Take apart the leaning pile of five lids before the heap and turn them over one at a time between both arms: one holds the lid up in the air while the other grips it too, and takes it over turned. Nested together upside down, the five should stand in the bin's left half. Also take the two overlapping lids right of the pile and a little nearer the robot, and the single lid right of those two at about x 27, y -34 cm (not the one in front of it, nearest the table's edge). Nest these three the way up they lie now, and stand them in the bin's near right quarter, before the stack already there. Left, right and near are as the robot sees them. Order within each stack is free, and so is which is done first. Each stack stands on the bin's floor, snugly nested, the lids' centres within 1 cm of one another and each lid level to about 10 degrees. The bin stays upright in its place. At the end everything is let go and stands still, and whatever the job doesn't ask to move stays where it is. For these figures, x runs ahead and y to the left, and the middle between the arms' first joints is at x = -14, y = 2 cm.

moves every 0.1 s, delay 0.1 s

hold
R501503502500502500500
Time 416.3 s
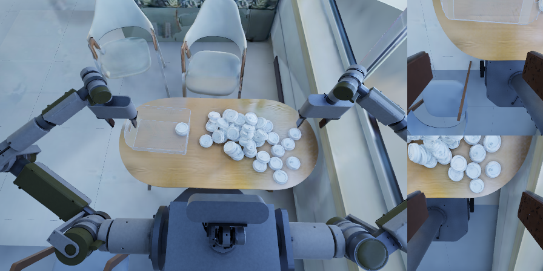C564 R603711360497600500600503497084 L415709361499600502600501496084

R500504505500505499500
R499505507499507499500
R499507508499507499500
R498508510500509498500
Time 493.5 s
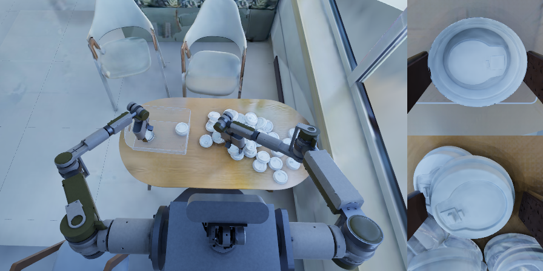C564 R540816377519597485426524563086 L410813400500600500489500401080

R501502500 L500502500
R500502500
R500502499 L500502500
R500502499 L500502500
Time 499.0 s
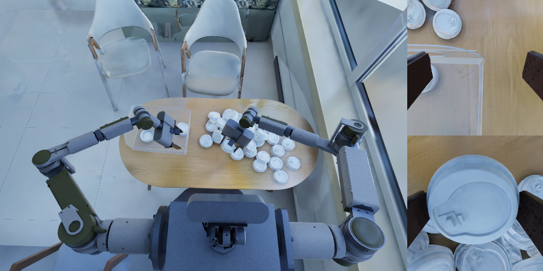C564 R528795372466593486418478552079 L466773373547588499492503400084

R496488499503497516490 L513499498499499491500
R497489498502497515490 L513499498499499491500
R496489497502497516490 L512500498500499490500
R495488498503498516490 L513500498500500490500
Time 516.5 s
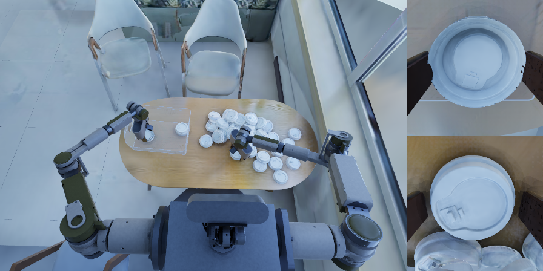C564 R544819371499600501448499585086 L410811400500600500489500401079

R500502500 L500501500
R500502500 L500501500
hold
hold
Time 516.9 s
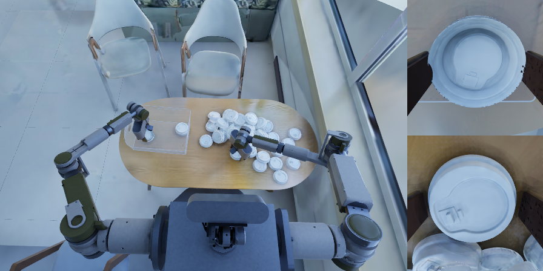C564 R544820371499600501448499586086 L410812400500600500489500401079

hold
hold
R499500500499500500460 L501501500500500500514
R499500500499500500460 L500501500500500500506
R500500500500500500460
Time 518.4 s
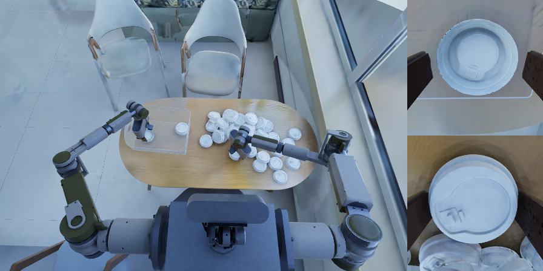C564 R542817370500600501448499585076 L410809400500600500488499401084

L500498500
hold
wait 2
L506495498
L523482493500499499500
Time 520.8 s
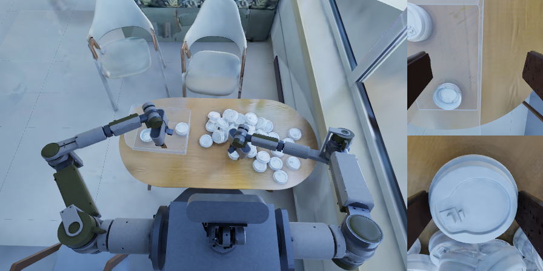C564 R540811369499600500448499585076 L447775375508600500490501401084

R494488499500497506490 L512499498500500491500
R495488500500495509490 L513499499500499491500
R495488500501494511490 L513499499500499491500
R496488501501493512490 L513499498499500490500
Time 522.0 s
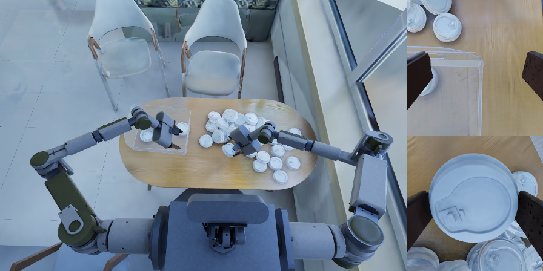C564 R530794368446584501437459566076 L466773373550586499493502400084

R495489499504495513490 L513500498500500491500
R495489499504495513490 L513499498499500491500
R495489500504495513490 L513499499499499490500
R495489500504495513490 L513499499500499490500
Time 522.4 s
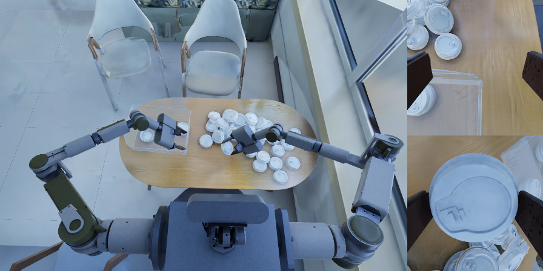C564 R527789368432573501441444557076 L471773372561579498493503400084

R494489500504495514490 L513499498499499491500
R494489499504496514490 L513499498499499491500
R494489500505497513490 L513498498500500491500
R494489500505497513490 L513498498499500491500
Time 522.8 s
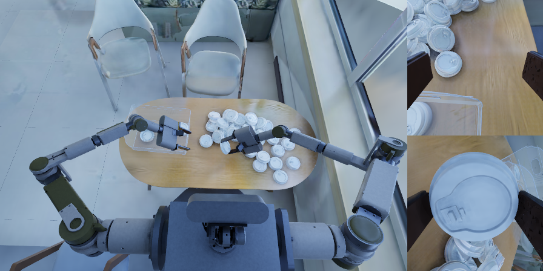C564 R523784367418557500450428548075 L477772371572570498495502400084

R494488499505497513490 L513499499499499491500
R494489499505497513490 L513499499500499491500
R494489500505498514490 L513498498499500491500
R494489500506498514490 L513498498499500490500
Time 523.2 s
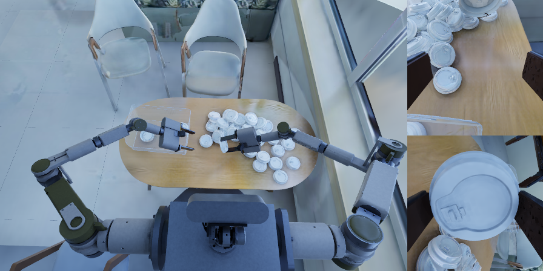C564 R521778368408539501464415538075 L483771370581559498496502400084

R494489500506498513490 L513497499500499490500
R493488500505499514490 L513497499499499491500
R493489499506499514490 L513497499499500491500
R494490499506499513490 L513497499499500491500
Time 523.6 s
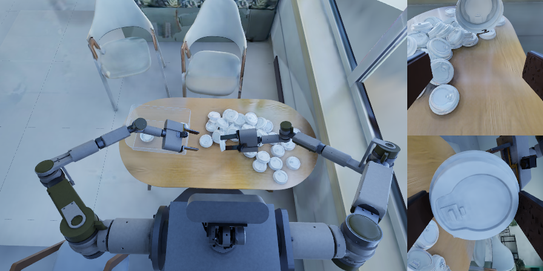C564 R518772367402518501483405527075 L489770369588547497496501400084

R494489500506499513490 L512496499499499492500
R493489500506500514490 L512495499499499493500
R496495500503500508490 L507497499499500496500
R496495499503500507490 L507496500
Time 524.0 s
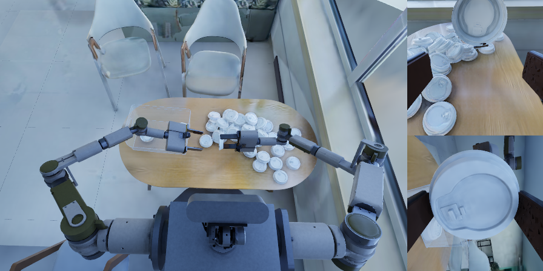C564 R516768367400499500501402518075 L493768369593536497497500400084

R494489500506501512490 L510494500500500498500
R493488500506501514490 L511492499
R493489499506501513490 L510491498
R493489499506502513490 L509490499
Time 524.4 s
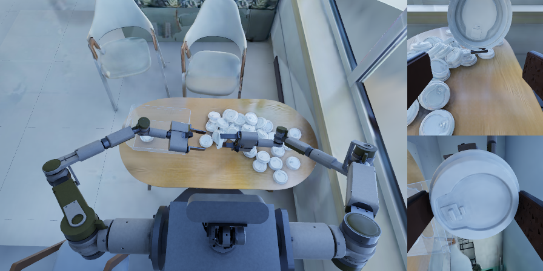C564 R514763367402481500519402508075 L497766368594535497497500400084

R494488499506502513490 L509490500
R494490500504501509490 L508490500
R494491500503501507490 L507491500
R496493500502501504490 L506493500
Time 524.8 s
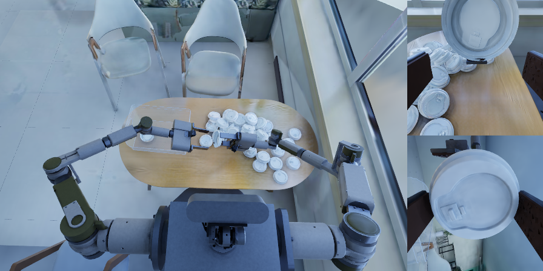C564 R511757367406465500535406500075 L501762368594534497497500400084

R497495500 L504494500
R498495500 L503496500
R499497499 L502497500
L501498500
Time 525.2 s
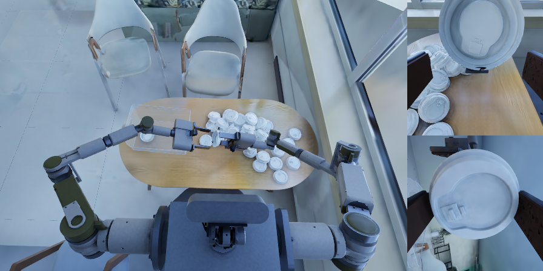C564 R510756367407463500537407499075 L503760368594534497497500400084

hold
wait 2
L504502499
L508503497
L507503497
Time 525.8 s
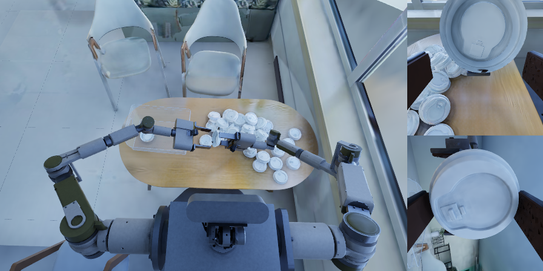C564 R510756367407463500537407499075 L504760368594534497497500400084

L506502498
L507502499
L507502499501500500500
L505501499
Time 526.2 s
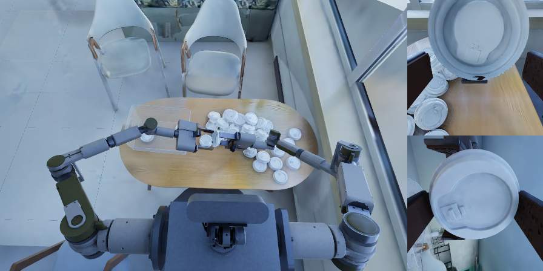C564 R510756367407463500537407499075 L507761367594534497497501400084

L505496499
L507492499
L506491499
L504490500
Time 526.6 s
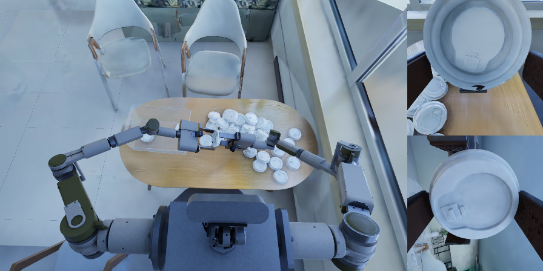C564 R510756367407463500537407499075 L509759366594534497497500400084

L502492501
L502494500
L502496500
L501497500
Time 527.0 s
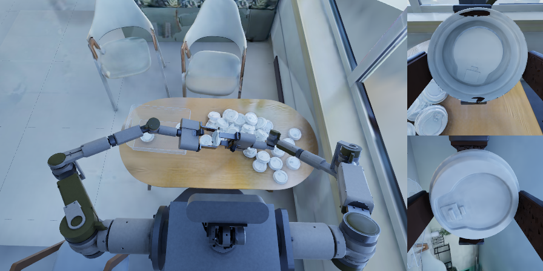C564 R510756367407463500537407499075 L510756366594534497497501400084

hold
hold
hold
hold
L500500500500500500460
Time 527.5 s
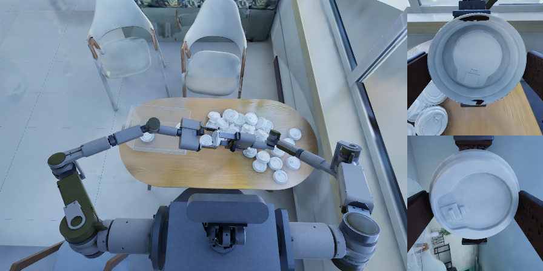C564 R510756367407463500537407499075 L511756366594534497497501400084

L500500500500500500460
L500500500500500500460
L500500500500500500460
L500500500500500500460
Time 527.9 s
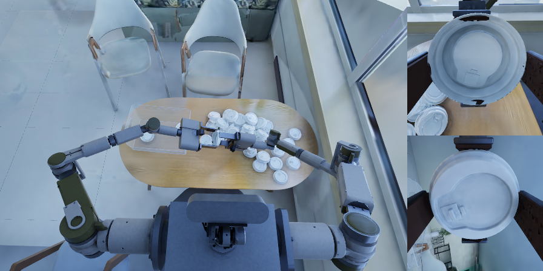C564 R510756367407463500537407499075 L511756366594534497497501400079

hold
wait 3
R500500501500500500514
R500500501500500500510
R500500500500500500506
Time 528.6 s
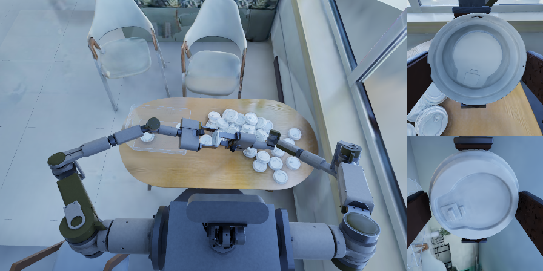C564 R510756367407463500537407499083 L511756366594534497497501400079

hold
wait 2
R504501500 L495498500
R508503500 L489496500
R510505500 L487497501
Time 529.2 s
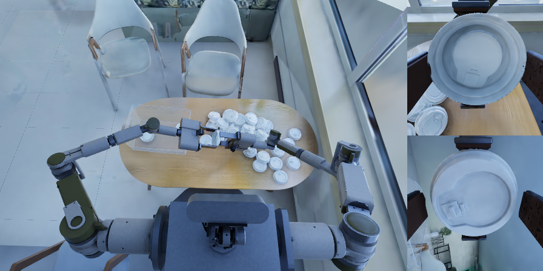C564 R511755367407463500537407499086 L510755366594534497497500400079

R510505500 L486499501
R509505500 L486500502
R509506500 L486501502
R509507500500500499500 L487502502500500502490
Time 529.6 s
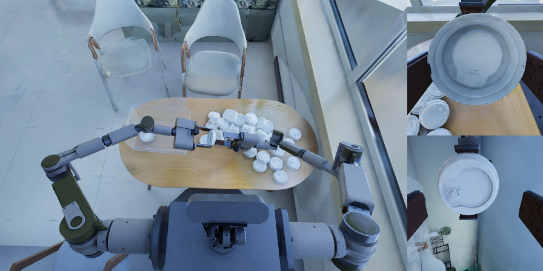C564 R515757367407463500537407498086 L504755366594534497497500400079

R509507500501500497500 L487503502
R509506501502500495500 L487503502501500503490
R510506501502500495500 L486504502501500504490
R510506500502500494500 L487504502501500505490
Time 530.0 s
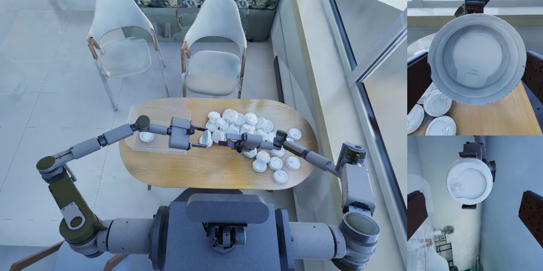C564 R519760367405468500532405497086 L498756367592538497496501400079

R509506500502500492500 L487504502500500506490
R509506500503500491500 L487503502500500506490
R510506500503500491500 L487503502501500506490
R510505501502500491500 L487504502501500506490
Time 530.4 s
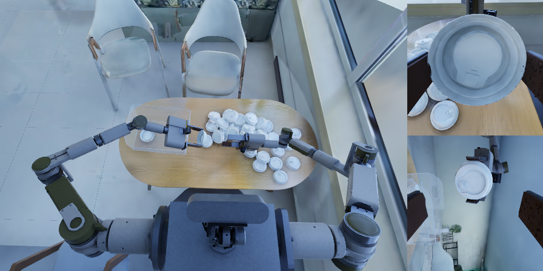C564 R523764367402481499519402494086 L492758368588547497496501400079

R510505501503499492500 L487504502501500506490
R510506500503499492500 L487504502501501506490
R509507500503500491500 L487504502500501506490
R510506500503499491500 L488504502500500506490
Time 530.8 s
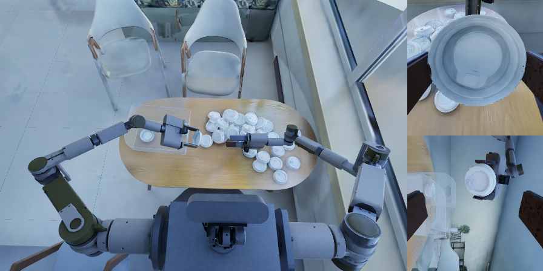C564 R526766367400493498507401491086 L487760369584554497495501400079

R510505500503499492500 L488504502501500506490
R509505501503500492500 L487504502501500505490
R510506500503499491500 L487504502500500506490
R510506500503499491500 L487504502500500506490
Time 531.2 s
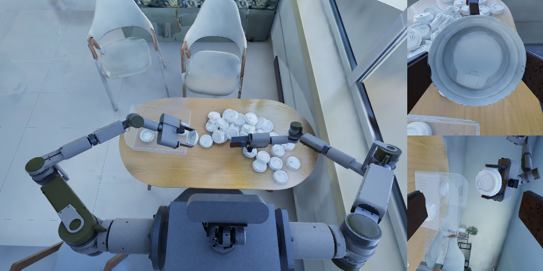C564 R530769367400506497494401487086 L481762370579562497495502400079

R509506501503499491500 L488504502501500506490
R509505500503499492500 L488504502501500506490
R509505500503499492500 L488504502501501506490
R510506500503499491500 L487504502500501506490
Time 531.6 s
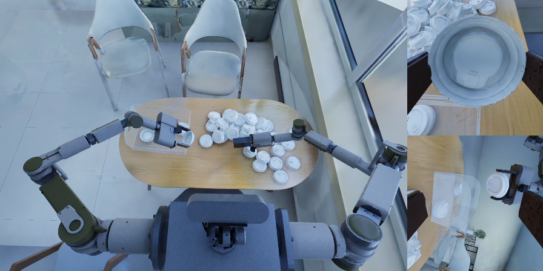C564 R534772366402520496481403483086 L476764370572569498495502400079

R510506501503499491500 L487504502500500506490
R509506501503498492500 L488504503501500506490
R509505500503498492500 L487504503501500506490
R509505500503499491500 L487504501500500506490
